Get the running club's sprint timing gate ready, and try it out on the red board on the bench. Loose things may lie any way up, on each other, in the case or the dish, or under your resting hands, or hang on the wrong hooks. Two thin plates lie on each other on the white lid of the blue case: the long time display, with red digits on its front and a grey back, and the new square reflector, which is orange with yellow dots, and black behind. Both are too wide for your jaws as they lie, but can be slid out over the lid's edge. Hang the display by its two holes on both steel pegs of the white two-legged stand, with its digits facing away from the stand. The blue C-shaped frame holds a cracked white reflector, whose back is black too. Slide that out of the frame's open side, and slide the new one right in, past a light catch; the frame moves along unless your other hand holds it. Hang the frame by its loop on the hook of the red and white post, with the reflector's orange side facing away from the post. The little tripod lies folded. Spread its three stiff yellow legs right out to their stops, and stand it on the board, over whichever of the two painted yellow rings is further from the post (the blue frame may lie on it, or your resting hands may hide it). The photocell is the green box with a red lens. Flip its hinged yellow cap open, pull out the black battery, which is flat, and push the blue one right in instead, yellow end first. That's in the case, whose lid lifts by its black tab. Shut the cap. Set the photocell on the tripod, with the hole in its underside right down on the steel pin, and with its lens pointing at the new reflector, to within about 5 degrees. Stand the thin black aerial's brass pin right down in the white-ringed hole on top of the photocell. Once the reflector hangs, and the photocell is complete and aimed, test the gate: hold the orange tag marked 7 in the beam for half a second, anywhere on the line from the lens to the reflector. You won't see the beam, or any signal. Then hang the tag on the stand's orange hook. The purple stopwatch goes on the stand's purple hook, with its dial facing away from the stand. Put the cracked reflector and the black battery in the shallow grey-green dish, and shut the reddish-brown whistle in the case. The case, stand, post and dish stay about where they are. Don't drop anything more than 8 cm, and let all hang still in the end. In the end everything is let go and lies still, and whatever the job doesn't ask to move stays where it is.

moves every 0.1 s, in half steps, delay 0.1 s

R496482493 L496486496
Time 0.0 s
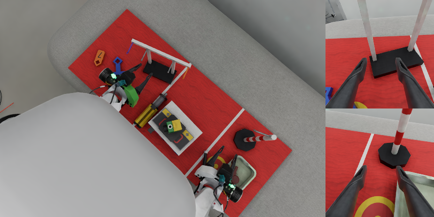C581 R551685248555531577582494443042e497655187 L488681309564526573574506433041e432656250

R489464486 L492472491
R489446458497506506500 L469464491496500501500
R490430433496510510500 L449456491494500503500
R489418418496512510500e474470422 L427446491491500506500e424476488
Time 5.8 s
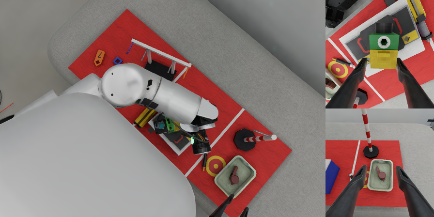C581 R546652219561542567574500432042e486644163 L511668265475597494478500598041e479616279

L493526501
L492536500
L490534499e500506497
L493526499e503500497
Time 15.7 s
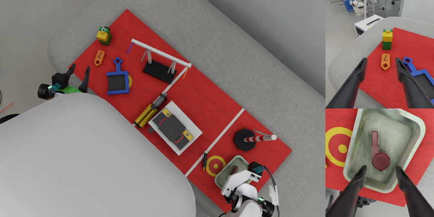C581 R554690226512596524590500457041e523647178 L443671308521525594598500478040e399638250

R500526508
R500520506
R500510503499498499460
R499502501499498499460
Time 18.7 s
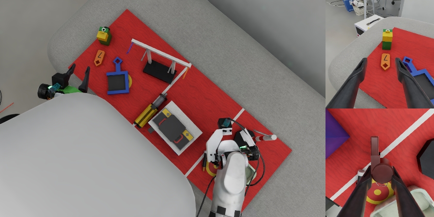C581 R542689253498596526600500508024e529645198 L443671308521525594598500478040e399638250

R501518499499500501490
R503534497
R500532500
R499524501
R499512501499500501514
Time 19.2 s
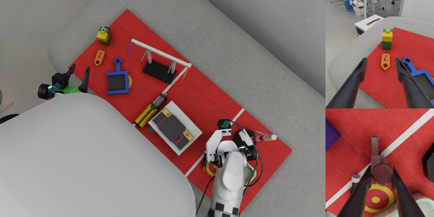C581 R543695253498597526600500507024e528646199 L443671308521525594598500478040e399638250

R499502499499500501514
R499502499499500499511
hold
hold
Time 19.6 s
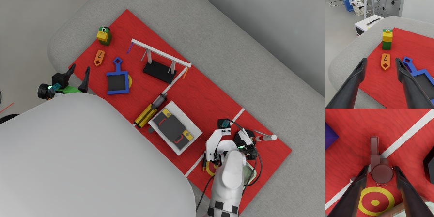C581 R543696253498597525600500507036e528646200 L443671308521525594598500478040e399638250

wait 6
R500482494 L499508499494498491500
R500464492 L499516496489496483500
R503458480506500500500 L504524496479492484496
R502458470513498499500 L510532496469488486500e524522476
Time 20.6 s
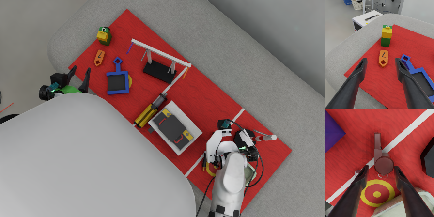C581 R542691251498597526600500508036e529645195 L443673307521531593598491481040e401640249

R497460441528496494500 L531536500456486498493e541538487
R492460418541496493500 L547538504448484512495
R489460395547496490500 L562534512446486517495
R489458392548494489500 L572540513438480519500e633566521
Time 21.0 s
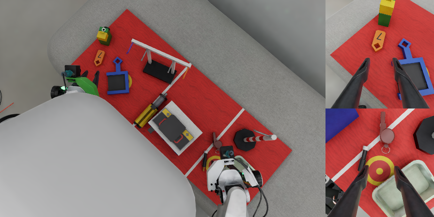C581 R542683241500589545599495509036e529643178 L448680307514555582599488491033e408646247

R492478429527496493500 L552526510456484512500e603546516
R492482443521496496500 L557522512459486507500e597532530
R492470435534496495500 L561522513463488505500
R492480443523496494500 L544514513476492504500
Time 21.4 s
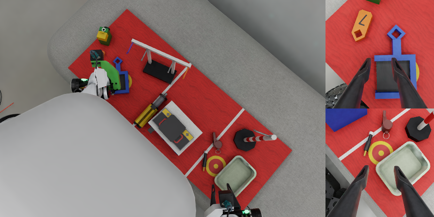C581 R540675224503569572598485509036e524628157 L460687310498582558600499505030e429656250

R493490465511498497500 L531506509487496499500
R497494486506498500500 L514504503494498500500e530502499
R500500494 L504500501e517502492
hold
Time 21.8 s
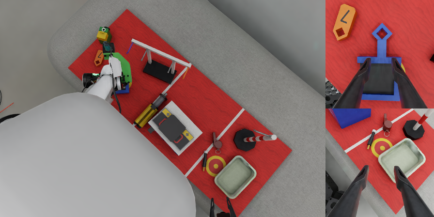C581 R539672217503563578598483510036e521622152 L465689311496587550600501508030e437656255

hold
hold
L499510507
L497520511
L497526514501500499500
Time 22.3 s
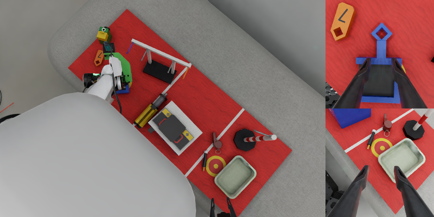C581 R539672217503562578598483510036e521621152 L465691312496587550600500508030e438656255

L497528517e523500500
L499522516e524500502
L503518509
L500508506500500500470
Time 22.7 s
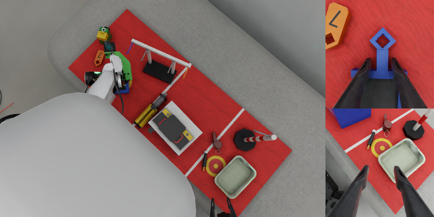C581 R539672217503562578598483510036e521621152 L464696315496587550600500508030e441656255

L501502501500500500470
L500500500500500500486
L500500500500500500488
L500500500500500500488
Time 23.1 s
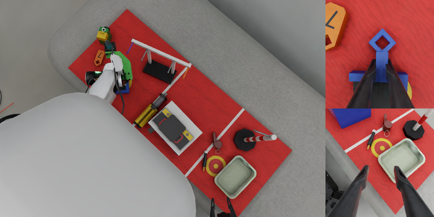C581 R539672217503562578598483510036e521621152 L465697315496587550600500508014e442656256

L500500500500500500488
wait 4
L500484500
L500468500
L499456504507502504490
L496450507514504509490
L494444514530510519490
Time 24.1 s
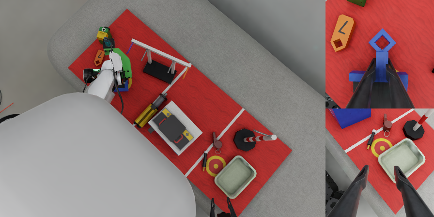C581 R539672217503562578598483510036e521621152 L465689316495585553600502507014e441656256

L493438521544516527490
L494432523551520531490e489500486
L496428521554522534490e487500484
L506428511552522530490
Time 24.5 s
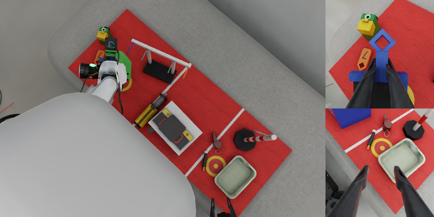C581 R539672217503562578598483510036e521621152 L463675320488561579598522499014e437656254

L511424509554522531490
L520422503554524531490
L525422497552526530490
L531426489552528530490
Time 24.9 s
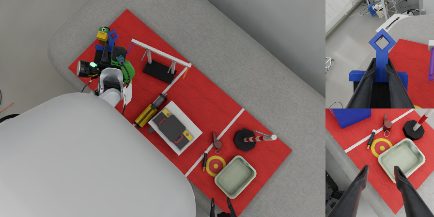C581 R539672217503562578598483510036e521621152 L466659322493522597589545496014e433656254

L534428483554528531490
L540432475551528531490e486498497
L545436466551530531490e489498497
L547442459551530529490
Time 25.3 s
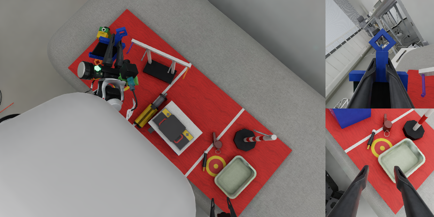C581 R539672217503562578598483510036e521621152 L474643318513483598576565501014e429656255

L547446456551530529490
L550456451549530530490
L551462447551530531490
L553470442552530530490
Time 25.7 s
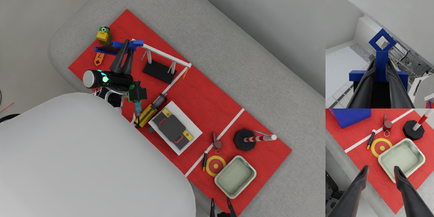C581 R539672217503562578598483510036e521621152 L484633308541454579561578514014e426655258

L553478439551530529490
L550488439549530530490
L548496438551530531490
L547506439552530533490e501494521
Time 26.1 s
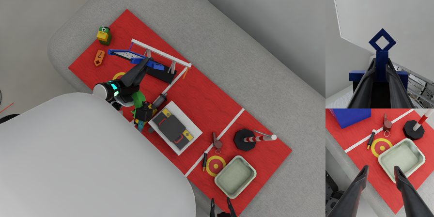C581 R539672217503562578598483510036e521621152 L495628295567442547548581533014e424653263

L546514441552528533490e506494523
L541524445551526531490
L538530445551526531490
L534536452552524533490
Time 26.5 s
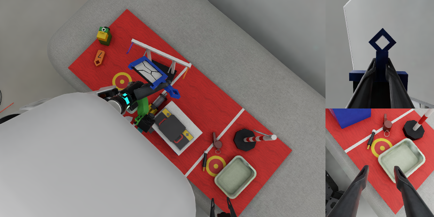C581 R539672217503562578598483510036e521621152 L503631284584448513538576553014e425652268

L533542459552524533490
R493494513504504499500 L530548468554522534490
R486488525508506500500 L527552473555520533490
R471476554520510500495 L523556483555518533490
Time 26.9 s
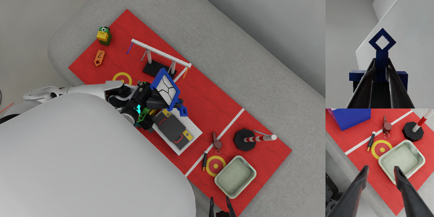C581 R538672219504561579598483508036e520623152 L511642274595476478532556576014e429649276

R461464578527514499495 L520558492554516534490
R453456592531514500492 L517558503554514534490
R449454596534516500494 L514556514555514533490
R447452597537518500492 L513550518552510530490
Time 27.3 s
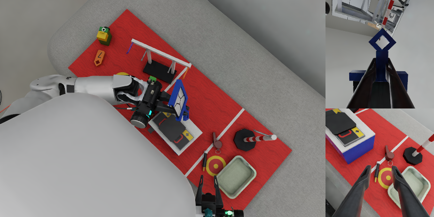C581 R529665235513545588598482495029e515634157 L515654273592513464531530590014e433646282

R450450597537516500494 L510544518545508526490
R450450597535516502495 L506532511530506519490
R450452594535516502500 L504518504517504511490
R456458580530514502500 L501508501508502506490
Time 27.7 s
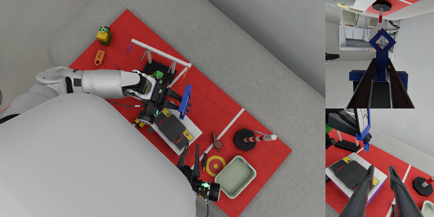C581 R518655255525522594596485478021e505649171 L517662277586538467532509594014e437644285

R464466566524512502500
R476476544516508501500
R484484527508504500500
R494492514 Le501490510
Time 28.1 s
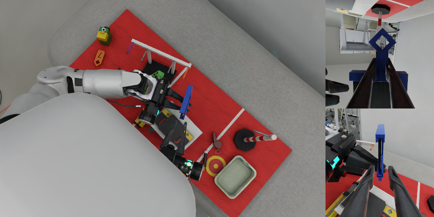C581 R512649267532508594594489469021e498655183 L517663277586540467533507594014e438643286

R499496504 Le501490510
hold
hold
hold
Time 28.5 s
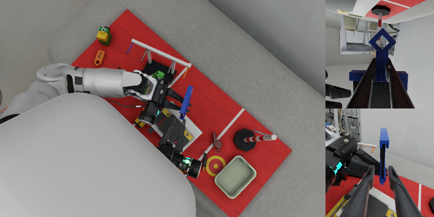C581 R511649268532507594594489468021e498655185 L517663277585541467533507594014e438642287

R504502510503500500500
R510508518
R515506527503502500500
R514504531
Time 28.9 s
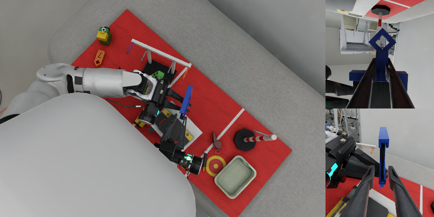C581 R513650270533507594594490468021e498655187 L517663277585540467533507594014e438642287

R510500527
R507498521
R506498511501500501479e516500510
R501498504501500501479e514500503
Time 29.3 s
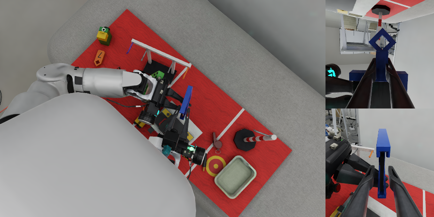C581 R514650275533506594594490467014e500656192 L517663277585540467533507594014e438642287

R500500500499498499492
R500500500
R501500501
hold
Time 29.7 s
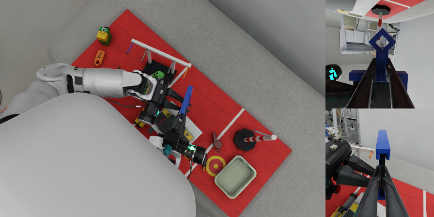C581 R515650275533506594594490468004e501656192 L517663277585540467533507594014e438642287

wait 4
R499500493
R496500487
R493500482
R493500479
R489500466
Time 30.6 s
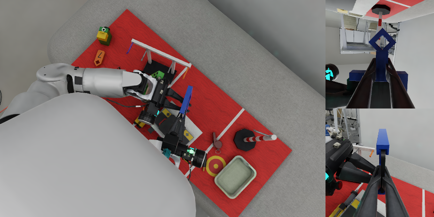C581 R514650273532506594594490468004e501656189 L517663277585540467533507594014e438642287

R483498452
R482498448
R482498448
R486498460
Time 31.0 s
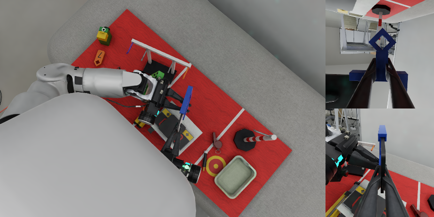C581 R510649263532506594594490468004e500654181 L517663277585540467533507594014e438642287

R489500472
R494500486
R497500494
hold
